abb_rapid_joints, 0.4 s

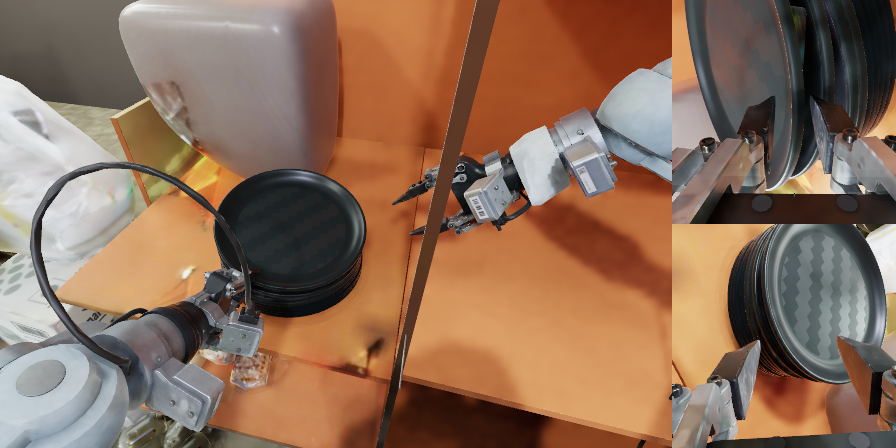R joints -59 -42 50 95 63 26 -59, 458 -179 190, 46 64 -62, 52 37 77, 53. L joints 67 45 -56 -121 -35 -2 17, 496 55 108, 69 -57 -44, -19 44 -87, 23. Camera 115 66 519, 71 -27 -64, -36 -93 0
T_ROB_R: MoveAbsJ [-59.3,-42.4,50.0,94.7,63.1,26.1,-59.1], vmax, fine, tool0;
T_ROB_R: g_MoveTo 53.0;
T_ROB_L: MoveAbsJ [67.4,45.2,-56.4,-121.4,-34.7,-2.1,16.8], vmax, fine, tool0;
T_ROB_L: g_MoveTo 23.0;

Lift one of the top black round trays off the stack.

T_ROB_R: g_MoveTo 51.9;
T_ROB_L: MoveAbsJ [67.7,45.3,-56.5,-121.5,-35.1,-1.6,16.5], vmax, fine, tool0;
T_ROB_L: g_MoveTo 0.0;
